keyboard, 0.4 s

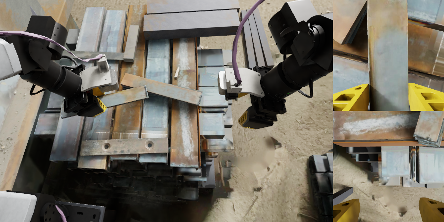R 146 454 213, -41 91 -1, 1 2 100, 61. L -197 492 257, 39 92 7, 24 -3 -97, 39. Camera 554, -5 91 41, 100 5 0

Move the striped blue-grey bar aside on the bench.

L> a20 r12 s3 q15 x39
